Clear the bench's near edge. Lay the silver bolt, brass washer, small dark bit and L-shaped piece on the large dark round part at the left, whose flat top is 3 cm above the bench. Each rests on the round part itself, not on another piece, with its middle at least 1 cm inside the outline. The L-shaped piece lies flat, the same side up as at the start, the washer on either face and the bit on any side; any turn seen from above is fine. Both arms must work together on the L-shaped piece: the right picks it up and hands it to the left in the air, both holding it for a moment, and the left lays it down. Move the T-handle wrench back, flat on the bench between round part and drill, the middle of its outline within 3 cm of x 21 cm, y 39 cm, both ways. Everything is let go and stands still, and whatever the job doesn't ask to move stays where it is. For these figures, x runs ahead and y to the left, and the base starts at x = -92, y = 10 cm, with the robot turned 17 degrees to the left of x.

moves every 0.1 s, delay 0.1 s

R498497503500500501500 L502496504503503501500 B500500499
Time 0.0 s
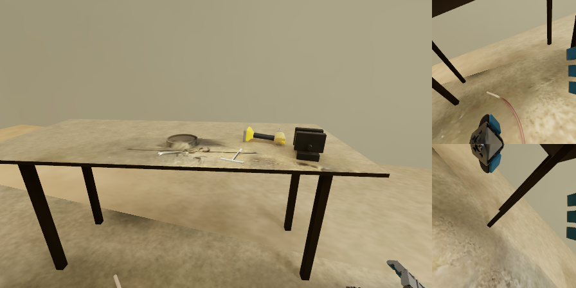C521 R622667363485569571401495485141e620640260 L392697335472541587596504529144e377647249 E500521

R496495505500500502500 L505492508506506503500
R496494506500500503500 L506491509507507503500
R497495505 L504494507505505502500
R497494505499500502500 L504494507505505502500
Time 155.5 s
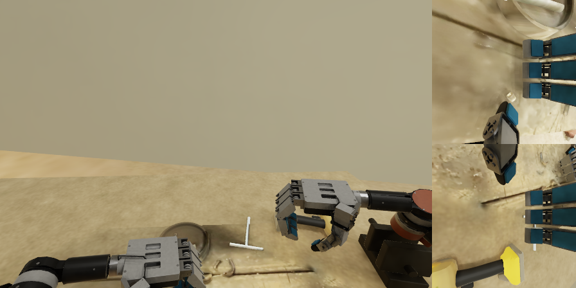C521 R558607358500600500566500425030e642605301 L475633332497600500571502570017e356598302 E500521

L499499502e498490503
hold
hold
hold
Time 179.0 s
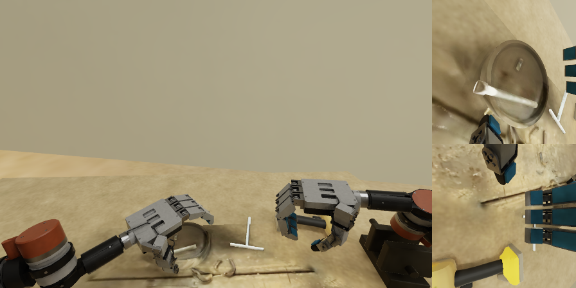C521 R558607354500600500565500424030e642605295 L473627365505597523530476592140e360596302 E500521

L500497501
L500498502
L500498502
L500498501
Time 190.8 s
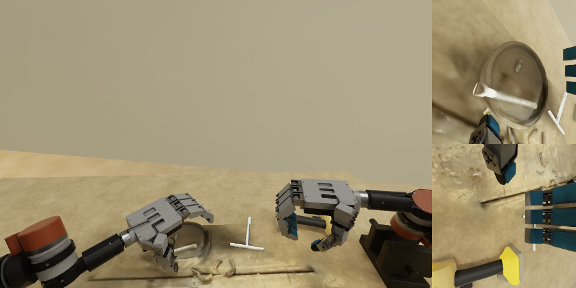C521 R558607354500600500565500424030e642605295 L473627366505597523530476592140e361598301 E500521

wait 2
L501499501
hold
L500499501
L500500501
L500499502
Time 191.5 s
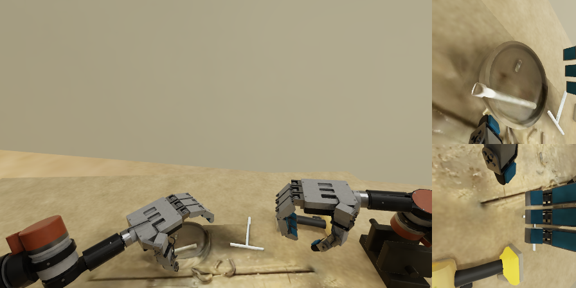C521 R558607354500600500565500424030e642605295 L474627367505597523530476592140e361598301 E500521

hold
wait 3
L500500499
L499500497
L499500497
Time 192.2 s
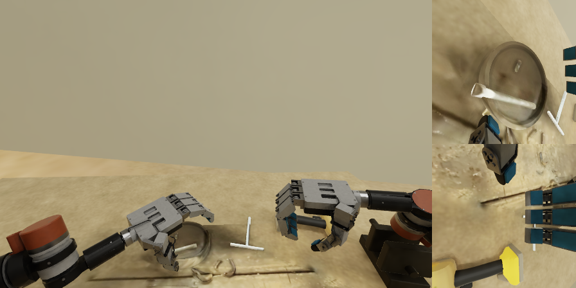C521 R558607354500600500565500424030e642605295 L474627367505597523530476592140e361598302 E500521

L500500497
L500500497
hold
L499501499
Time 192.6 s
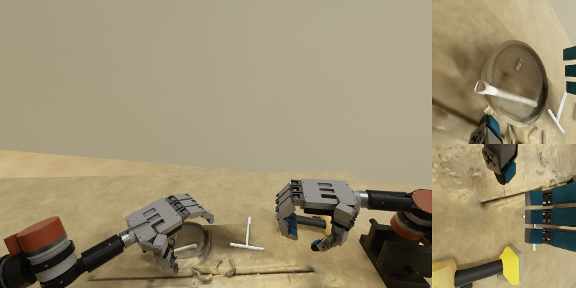C521 R558607354500600500565500424030e642605295 L473627366505597523530476592140e360598301 E500521

L500501499
L500501498
L500501498
L500502499
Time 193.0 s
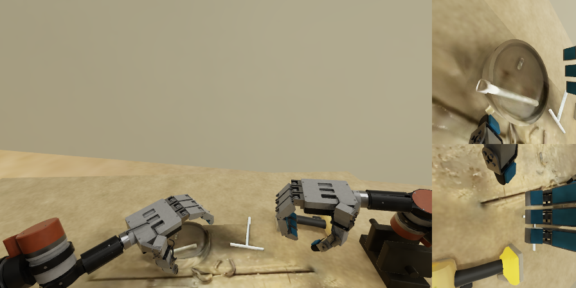C521 R558607354500600500565500424030e642605295 L473627365505597523530476592140e360599301 E500521

L500502499
L500502500
L500502500
hold
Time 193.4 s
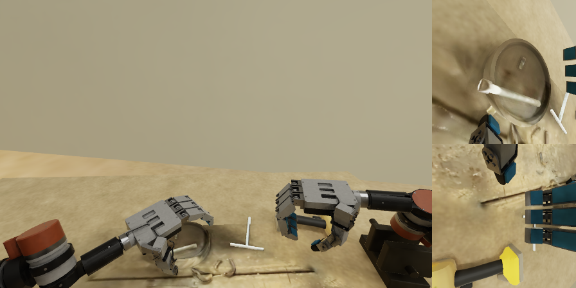C521 R558607354500600500565500424030e642605295 L473628365505597523530476592140e360600300 E500521

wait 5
L500500501
hold
hold
hold
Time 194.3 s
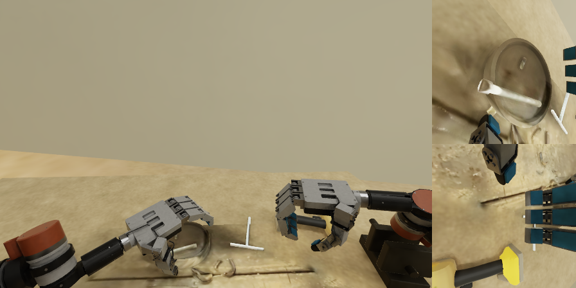C521 R558607354500600500565500424030e642605295 L473629365505597523530476592140e360600300 E500521

hold
hold
L500499501
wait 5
L500500501
hold
hold
hold
hold
L500499501
hold
hold
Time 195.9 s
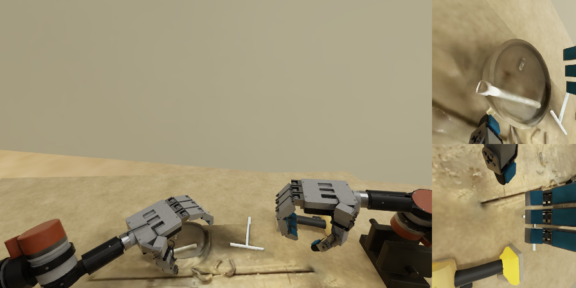C521 R558607354500600500565500424030e642605295 L473628366505597523530476592140e361600301 E500521

hold
hold
hold
L501500501
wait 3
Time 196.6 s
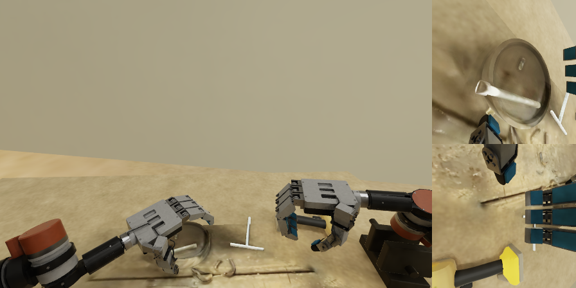C521 R558607354500600500565500424030e642605295 L473628366505597523530476592140e361600301 E500521

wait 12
L500499500
L500498500
hold
hold
hold
hold
hold
L500499500
hold
hold
hold
hold
L500499501
hold
hold
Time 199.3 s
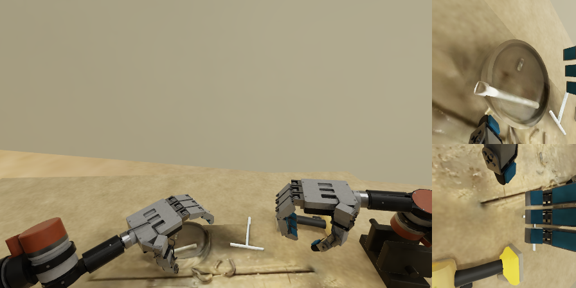C521 R558607354500600500565500424030e642605295 L473628366505597523530476592140e361599301 E500521

hold
hold
hold
hold
L500499500
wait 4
L500499500
L500498500
hold
hold
hold
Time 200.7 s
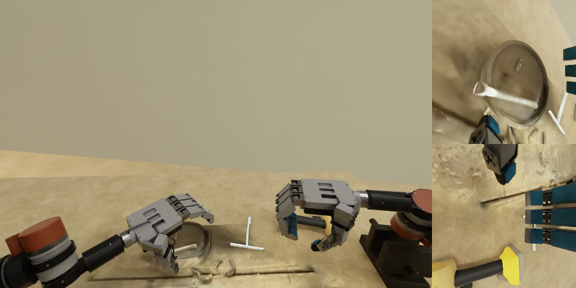C521 R558607354500600500565500424030e642605295 L473627366505597523530476592141e361598301 E500521

hold
L500500501
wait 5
L500499500
L500498500
hold
hold
